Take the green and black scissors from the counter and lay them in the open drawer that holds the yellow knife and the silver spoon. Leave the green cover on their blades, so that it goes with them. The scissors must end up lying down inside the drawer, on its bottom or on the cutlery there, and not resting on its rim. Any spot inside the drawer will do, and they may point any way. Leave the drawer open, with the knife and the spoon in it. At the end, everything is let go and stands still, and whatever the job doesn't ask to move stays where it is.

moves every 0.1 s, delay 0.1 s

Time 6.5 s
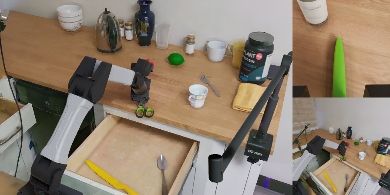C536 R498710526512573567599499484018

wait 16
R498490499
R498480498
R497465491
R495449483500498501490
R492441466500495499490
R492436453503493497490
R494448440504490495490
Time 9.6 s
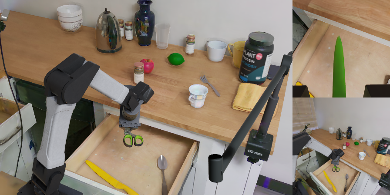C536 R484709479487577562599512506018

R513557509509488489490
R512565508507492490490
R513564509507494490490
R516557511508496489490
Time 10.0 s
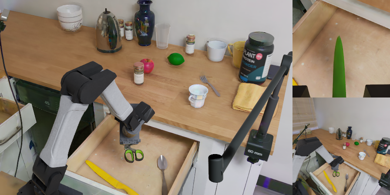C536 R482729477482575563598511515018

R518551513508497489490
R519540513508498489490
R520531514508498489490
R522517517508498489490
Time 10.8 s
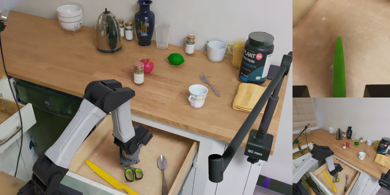C536 R482753477483574565598509516018

R516497511505498492490
R516497510505498493490
R515497509504498493490
R513497508503498494490
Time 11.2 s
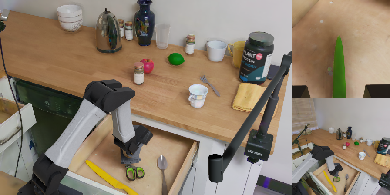C536 R484753478484573566598506517018

R510498505502499495490
R506499503501499497490
R502501500
R500502498
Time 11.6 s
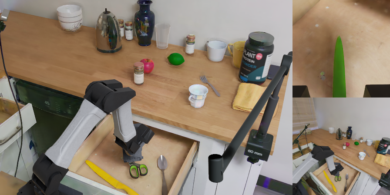C536 R486752480486572568598501519018

R500501498
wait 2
R500506499
R499512499
R500516499
R500516499
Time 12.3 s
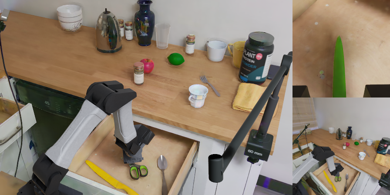C536 R486754480486572568598501519018

R501512501
R503507503
R504502504
R504500503
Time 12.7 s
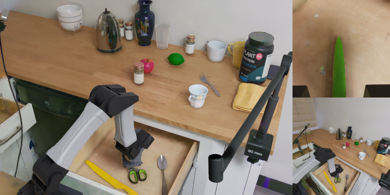C536 R486759479485573567598503519018

R502500502
R502500501
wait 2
R501500501500501500522
R501500500500501500522
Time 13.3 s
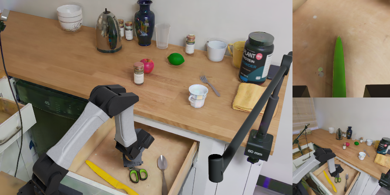C536 R486759480486572568598502519018

R501501500500501500521
R499502498
R497502497
R497503496
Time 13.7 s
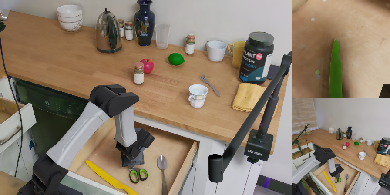C536 R487758481487571569598500519040

R497503496
R497491497
R497480498
R496460497
R496441498
R497425497500500500506
R497421495500500500506
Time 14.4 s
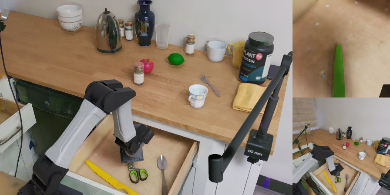C536 R486752480486572568598501519040

R490432485498500502508
R484445476496500504500
R480464472495500506505
R479476473494499506500
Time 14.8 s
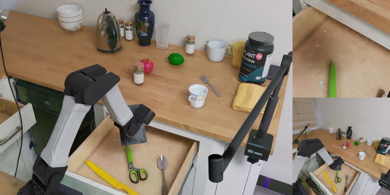C536 R489726481491570571598496517049

R481487480495498505500
R484493485496498504500
R487495489498498503500
R489494491499498502500
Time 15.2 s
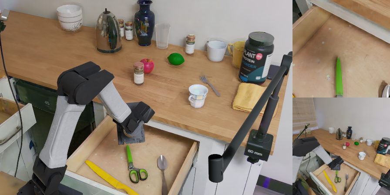C536 R487723477489572569599500517051

R490493493
R491493494
R493493496
R495495499
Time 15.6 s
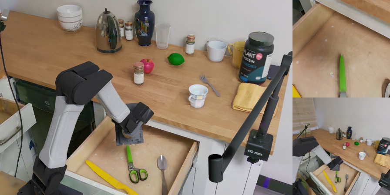C536 R485722475488573568598501517051

R496497500
R497500500
R498500500
hold
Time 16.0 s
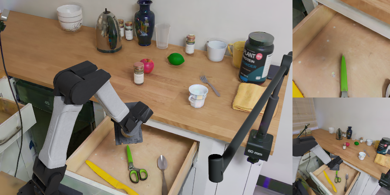C536 R484721475487572568598501518051

hold
hold
hold
hold
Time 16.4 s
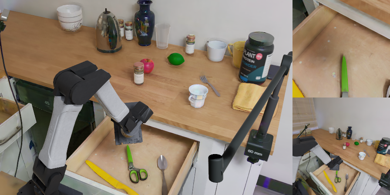C536 R484721475486572568598501519051

hold
hold
hold
hold
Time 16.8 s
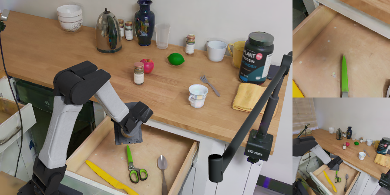C536 R484721475486572568598501519051

hold
hold
hold
hold
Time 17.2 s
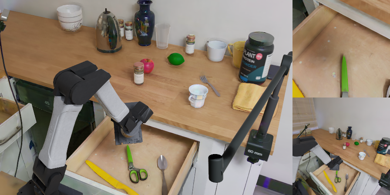C536 R484721475486572568598501519051

hold
hold
hold
hold
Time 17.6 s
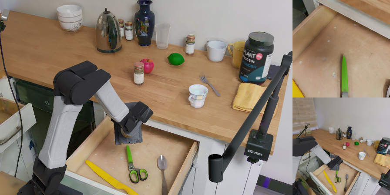C536 R484721475486572568598501519051

done
